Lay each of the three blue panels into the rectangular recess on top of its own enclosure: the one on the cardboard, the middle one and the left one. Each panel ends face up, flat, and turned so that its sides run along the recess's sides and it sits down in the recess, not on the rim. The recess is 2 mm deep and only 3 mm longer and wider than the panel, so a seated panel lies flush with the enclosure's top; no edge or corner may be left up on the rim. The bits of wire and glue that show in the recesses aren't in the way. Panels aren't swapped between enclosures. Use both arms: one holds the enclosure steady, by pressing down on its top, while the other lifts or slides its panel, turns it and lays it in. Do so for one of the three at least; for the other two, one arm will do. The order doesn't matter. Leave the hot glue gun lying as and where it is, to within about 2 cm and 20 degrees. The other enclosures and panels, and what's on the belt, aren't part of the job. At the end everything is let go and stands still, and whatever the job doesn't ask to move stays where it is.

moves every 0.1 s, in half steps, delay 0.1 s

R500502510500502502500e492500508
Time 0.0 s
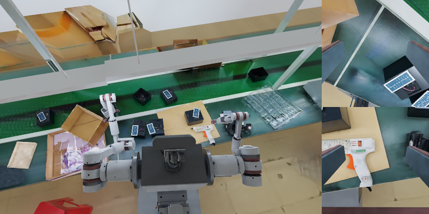C560 R608818394500595531600499504078e625808318 L400817400498600501569501572078e425796341

R494510534496510504500e471500525
R485518563492520508500e440496551
R470524585489524512500e413490568
R450528592485524513500e392480579
R426530589479522511500e378466586
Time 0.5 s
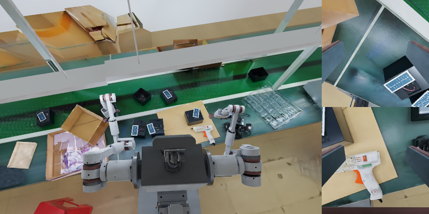C560 R604822408498597525599505489078e611806328 L400817400498600501569501572078e425796341

R404528580478514507500e374454584
R391520565478506503500e376444574
R388512549478500499500e385438563
R394504533480496495500e404440550
R415498520486494493500e428452533
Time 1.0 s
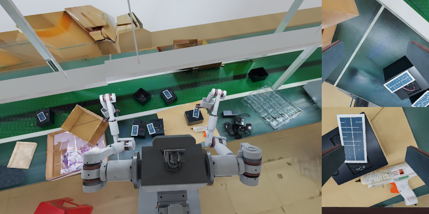C560 R580827425497600505597504477078e581795347 L400817400498600501569501572078e425796341

R447496512492494496500e457470518
R478500505e484488507
R498502502
R502504502
R502504502
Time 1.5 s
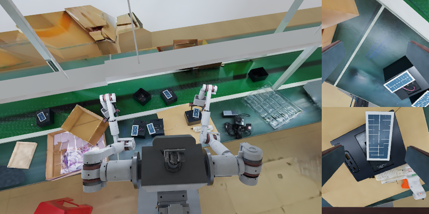C560 R570827427499600500598501480078e572789350 L400817400498600501569501572078e425796341

R502504500
R502504500
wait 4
R504526504e504508494
R510572510500500498500e515520483
R512582507e517522479
R508542498e509512488
R502510498
hold
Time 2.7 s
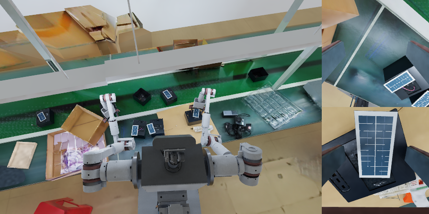C560 R572839428500600500598500480078e575791348 L400817400498600501569501572078e425796341

hold
hold
R500500500500500498479
R500500500500500496479
R500498500500500498485
Re510502502
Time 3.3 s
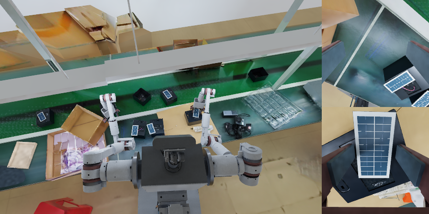C560 R573839428502600500598498480057e575792348 L400817400498600501569501572078e425796341

Re510502502
hold
hold
hold
hold
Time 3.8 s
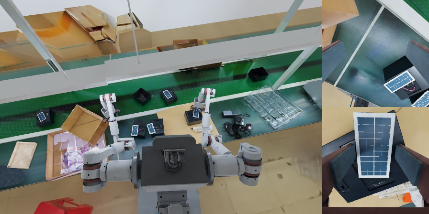C560 R572839428502600500598498480056e576792348 L400817400498600501569501572078e425796341

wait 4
R500502500500500500495
R500504500500500500495
R500504500500500500495
R500502500500500500495
R500500500500500500495
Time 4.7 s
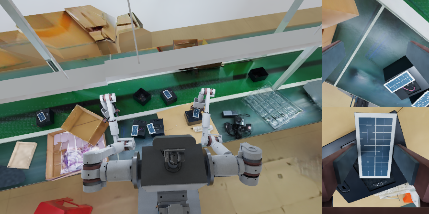C560 R572839428502600500598498480052e576792348 L400817400498600501569501572078e425796341

R500500500500500500495
R500500500500500500495
R500500500500500500495
R500484500500500500495
R500466500500500500507
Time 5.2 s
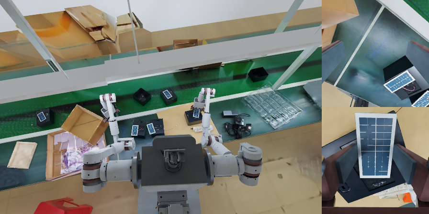C560 R572839428502600500598498480049e576792348 L400817400498600501569501572078e425796341

R500476502
R500492502
hold
hold
R498502498500494500500e500502498
R494504492500480500500e498506490
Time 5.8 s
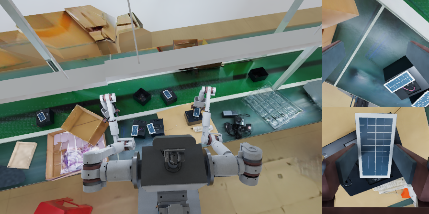C560 R573835428502600500598498480049e576791349 L400817400498600501569501572078e425796341

R493506484500464500500e497512484
R489508477500454500500e497514478
R489508477500454500500e495514478
R491508480500460500500e497512480
R493506486500474500500e499508486
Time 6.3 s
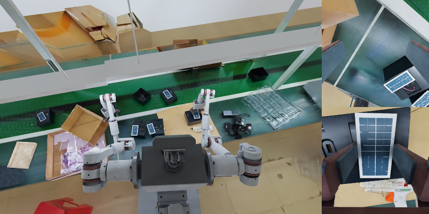C560 R571837424502600501599498515049e575793346 L400817400498600501569501572078e425796341

R496502494500490500500e498504494
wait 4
R500502500
R500504500
R498506500500498500500
R498506500e522506503
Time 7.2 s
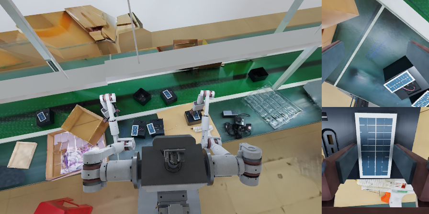C560 R570837423502600501597498523049e575795344 L400817400498600501569501572078e425796341

R500504500e526508503
R506504500
hold
hold
hold
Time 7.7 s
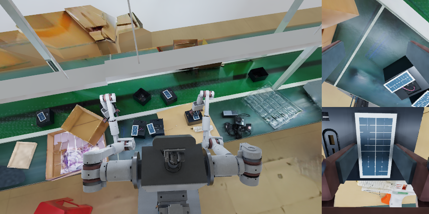C560 R569838423502600501597498524049e578795344 L400817400498600501569501572078e425796341

hold
R502504500
R502504500
R502504500
hold
Re512502503
Re512502503
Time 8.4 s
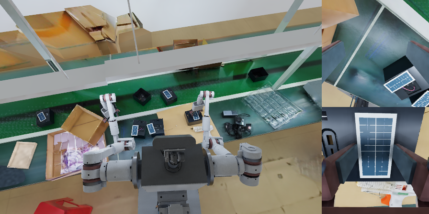C560 R569839423501600501597498524049e578796344 L400817400498600501569501572078e425796341

hold
hold
hold
hold
hold
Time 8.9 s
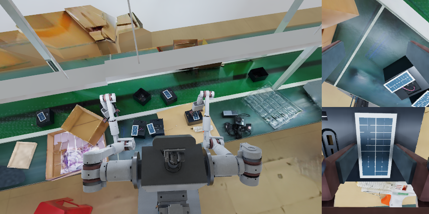C560 R569839423501600501597498524049e579796344 L400817400498600501569501572078e425796341

hold
hold
R500500500500500500530
R498500500500500500530
R500500500500500500521
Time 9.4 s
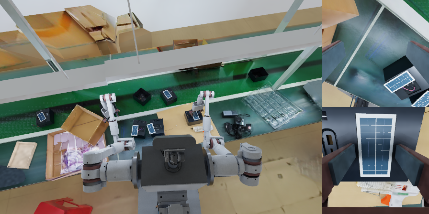C560 R569839423501600501597498524065e579796344 L400817400498600501569501572078e425796341

R500498500500500500505
R500468500e515494517
R500442500e517486527
R504460504
R500488502
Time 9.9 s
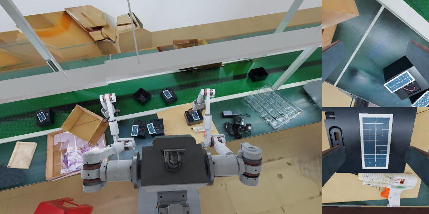C560 R569832422501600501597498524078e581795347 L400817400498600501569501572078e425796341

hold
hold
R486498503e496496504
R446492507502496502500e488492507
R396484507504490504500e477486513
R350478503506488508500e465478516
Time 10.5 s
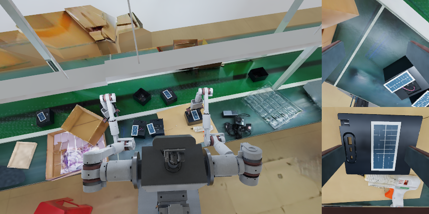C560 R562830423500600502597499526078e579793349 L400817400498600501569501572078e425796341

R318474489506486508500e455472520
R303474471502486506500e449464522
R300478453500486506500e447460524
R311484435500488504500e447458520
R333492422498492498500e447458518
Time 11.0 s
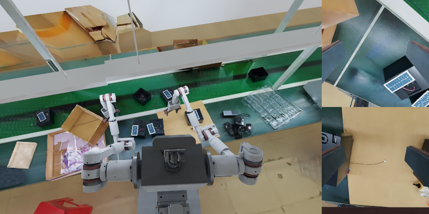C560 R512825416493600504593506536078e568785354 L400817400498600501569501572078e425796341

R358500417496496496500e449456516
R386506421496498494500e455458514
R415512430498502492500e461464510
R443514443498504492500e470470507
R464512460498504492500e478476505
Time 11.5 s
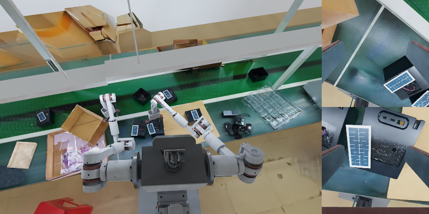C560 R480826395496600500593503536078e556775357 L400817400498600501569501572078e425796341

R481506479e486484503
R492502494e496494502
hold
hold
hold
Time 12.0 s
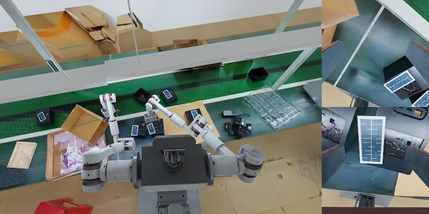C560 R477828391499600500594501535078e554771358 L400817400498600501569501572078e425796341

hold
R496504498e502498504
R486516493502498498500e503488512
R482534491504496496500e505476524
R492544500504496494500e507472528
R504548506502500494500e509470528
R511542513502504494500e507472524
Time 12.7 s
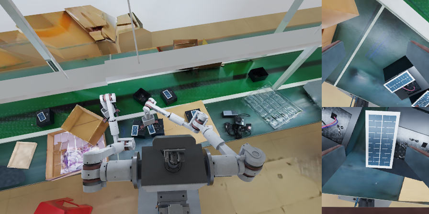C560 R473835389501600501593499536078e555767363 L400817400498600501569501572078e425796341

R511526513502504496500e505480518
R508510510e502490508
hold
hold
hold
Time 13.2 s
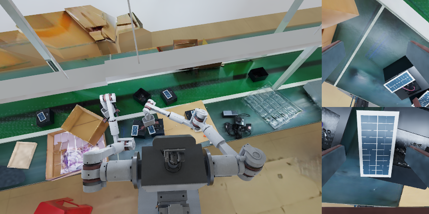C560 R474840390503600502594496535078e556763366 L400817400498600501569501572078e425796341

hold
R502500500500500498479
R502500500500500496479
R502500502500500498485
hold
hold
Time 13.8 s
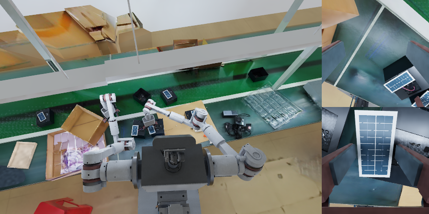C560 R475840390504600501594496535056e556762367 L400817400498600501569501572078e425796341

hold
hold
R500500500500500500495
R498500500500500500495
R498500500500500500495
R500500500500500500495e500500500
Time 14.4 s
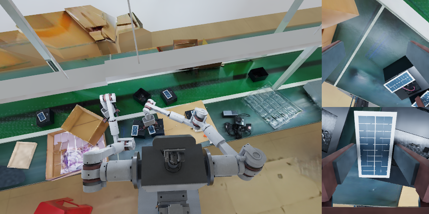C560 R475840391504600502594496534052e556762367 L400817400498600501569501572078e425796341

R500500500500500500495
R500502498500500500495
R500500500500500500495
R500500500500500500495
R500500500500500500507
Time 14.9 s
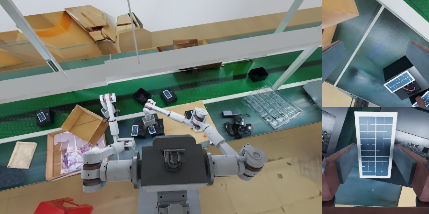C560 R475840391504600502594495534049e556762367 L400817400498600501569501572078e425796341

hold
R500482500
R500464500
R498476502
R498494500
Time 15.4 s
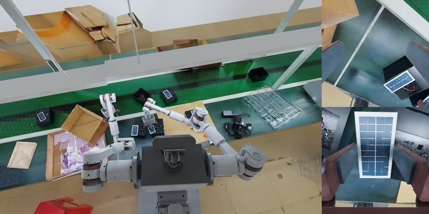C560 R475836390504600501594495534049e556761368 L400817400498600501569501572078e425796341

hold
hold
R500500500498462498500
R500500500496424498500
R500500500496416498500
R500500500496416498500
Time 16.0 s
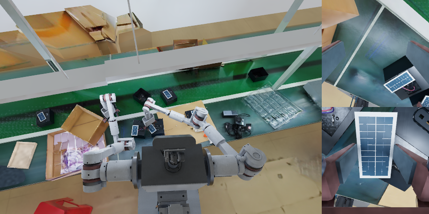C560 R475836390504600501574496567049e556760368 L400817400498600501569501572078e425796341

R500500500496418498500
R500500500496418500500
R500500500496416500500
R500500500496416498500e496506494
R500500500498454498500e496506494
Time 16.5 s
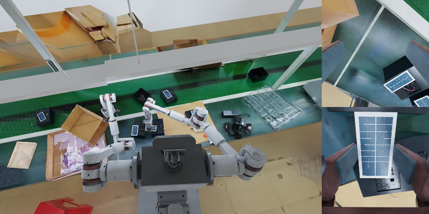C560 R475836391504600502502498600049e556761368 L400817400498600501569501572078e425796341

R500500500500492500500
hold
hold
R524504505e520518501
R569512517e560550503
R581516522e570556501
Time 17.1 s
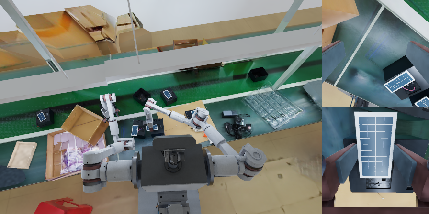C560 R479836392505600503489498599049e558763368 L400817400498600501569501572078e425796341

R541510512e538530498
R508502502
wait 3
R500502500
R500504500
R502504500
R502506500e489528473
R500504500e486532467
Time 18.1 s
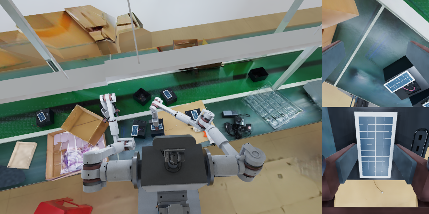C560 R487838395505600503490497599049e566770367 L400817400498600501569501572078e425796341

R494504492
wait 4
R502502500
hold
Re495510488
Re495510488
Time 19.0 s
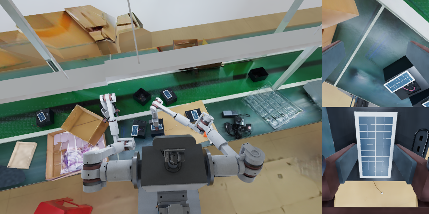C560 R487839395505600503490498599049e564774363 L400817400498600501569501572078e425796341

R498502496
hold
hold
hold
hold
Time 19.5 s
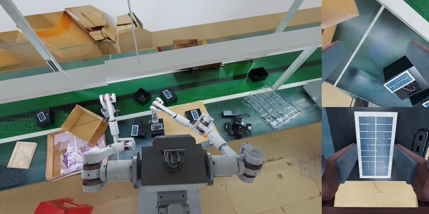C560 R487839394504600503490498599049e564775362 L400817400498600501569501572078e425796341

hold
hold
hold
R500500500500502500530
R500500500500502500530
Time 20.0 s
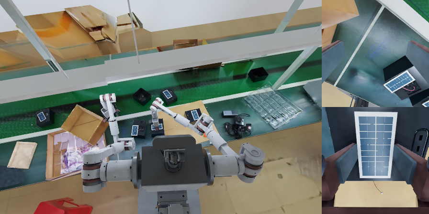C560 R487839394504600503490498599053e564775362 L400817400498600501569501572078e425796341

R500498500500500500521
R500498500500500500505e493510488
R500470500e490500494
R498442496
R500428504
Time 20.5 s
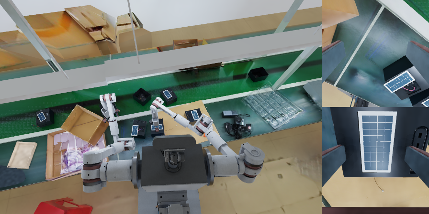C560 R488835394505600502490499600078e563775361 L400817400498600501569501572078e425796341

R500428504
R500458504
R500488504
hold
hold
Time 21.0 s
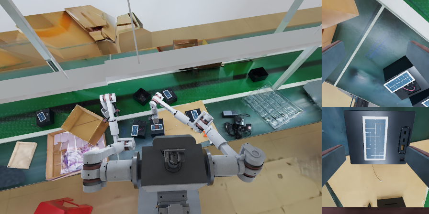C560 R487824394504600502490498600078e561771364 L400817400498600501569501572078e425796341

hold
hold
hold
L510504498500506500500e506502496
L534516492498520502500e523510483
L565530481496540502500e542516468
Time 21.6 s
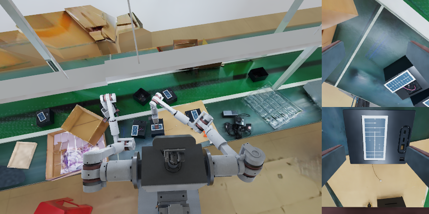C560 R487824394504600503490498600078e561771364 L402818400497600501572501569078e427796340

L595538472494554500500e560520455
L614540467496562500500e571520445
L620536464498566498500e575518441
L618528461498562496500e573512441
L606520465498554494500e564506449
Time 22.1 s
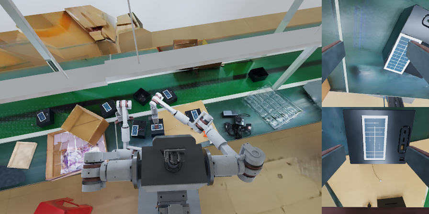C560 R487824394504600503490498600078e561771364 L428826393497600500598503522078e441801328

L584512470500544496500e550502460
L551506480500526498500e531500473
L522502493500508498500e512500491
L504500498
hold
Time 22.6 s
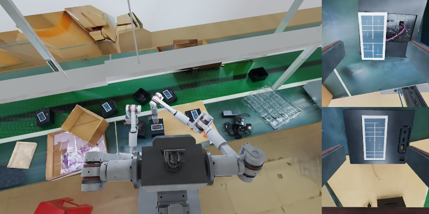C560 R487824394504600503490498600078e561771364 L442829387500600500600500495078e451802320

hold
hold
R484506493498498508500e500508492
R445518479491494528500e503534472
R402530465486492549500e505564446
R380528464483496567500e508584420
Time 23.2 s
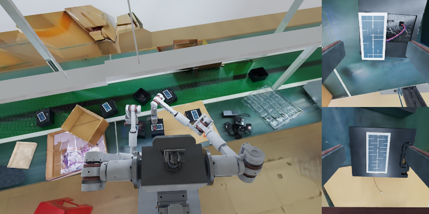C560 R478826391490599498487500599078e562776359 L442828388500600500600500495078e451802320

R383520482484506575500e513594398
R413514516491520574500e515590387
R454516546497530566500e516580381
R497526562500534550500e515564389
R525534557500532534500e512544410
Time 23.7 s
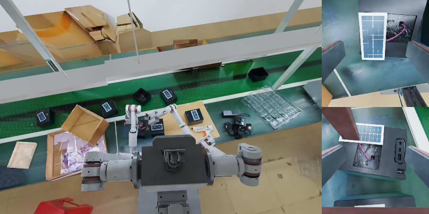C560 R456830396432573500500500600078e565797334 L442828388500600500600500495078e451802320

R528526537501522518500e509526442
R515514513500508506500e503510476
R504504502
hold
hold
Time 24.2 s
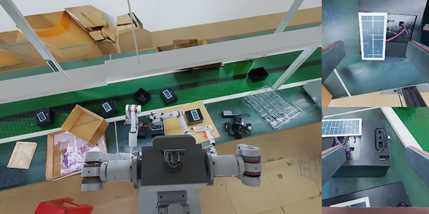C560 R460834403424564510512500599078e567802323 L442828388500600500600500495078e451802320

hold
R498504500500500500460
R496506500500500500460
R496506500500500500460e521504515
R496506500500500500460e529506521
R502508502502500498467
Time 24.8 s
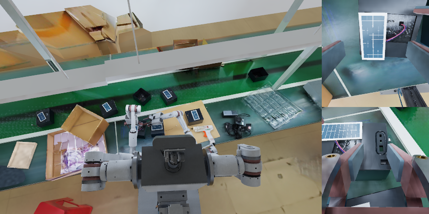C560 R458834403423563510513500599027e568802324 L442828388500600500600500495078e451802320

R502506500500500500481
R500506500
R500506500e523502519
R500504500e529502523
R504508502
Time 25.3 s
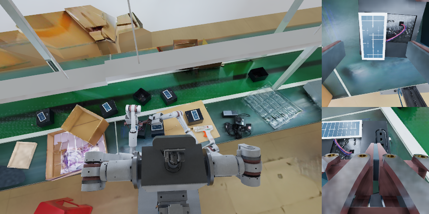C560 R458836403423563510513500599000e572803327 L442828388500600500600500495078e451802320

R502506500
R500506500
R500504502e517500515
R500504500e521500519
R504508502
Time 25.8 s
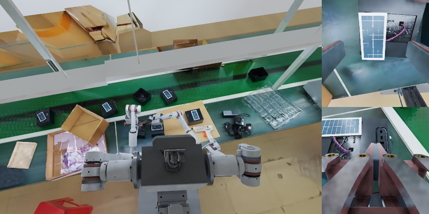C560 R458837403423563510513500599000e575803329 L442828388500600500600500495078e451802320

R500506500
hold
Re512500511
Re512500511
R502504500
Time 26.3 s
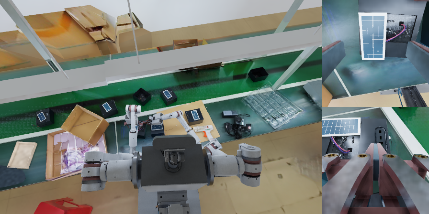C560 R458837404423563510513500599000e577803331 L442828388500600500600500495078e451802320

hold
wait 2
L498524500e495506488
L492570498e486520463
L490580494e486522455
L492542490e493510478
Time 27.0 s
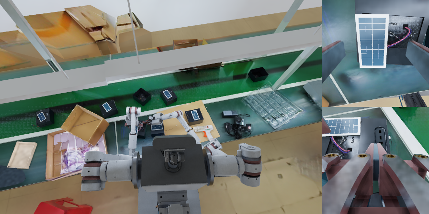C560 R458837404423563510513500599000e577803331 L442837388500600501600500495078e450804316

L498508496
hold
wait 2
L498500500500500500478
L498500500500500500478
L498500500500502500484e474508505
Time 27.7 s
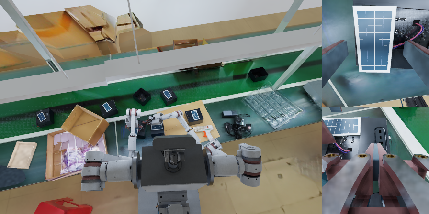C560 R458837404423563510513500599000e577803331 L441840387500600500600500495065e449805313

Le474508505
L496500500
hold
hold
hold
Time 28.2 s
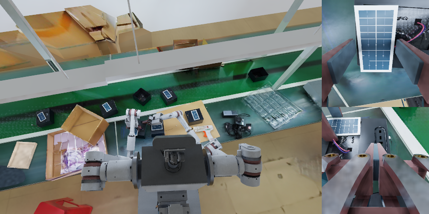C560 R458837404423563510513500599000e577803331 L441840387500600500600500495055e446806314

hold
L500500500500500500495
L500502500500498500495
L500502500500498500495e476506505
L500500500500500500495e474506505
L498500502500502500495
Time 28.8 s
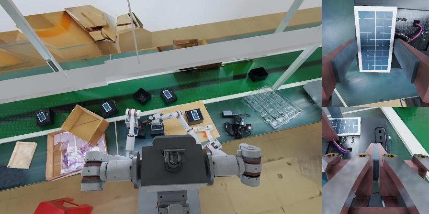C560 R458837404423563510513500599000e577803331 L441840387500600500600500495051e444806314

L500500500500500500495
L500500500500500500495
L500500500500500500495
L500500500500500500507
hold
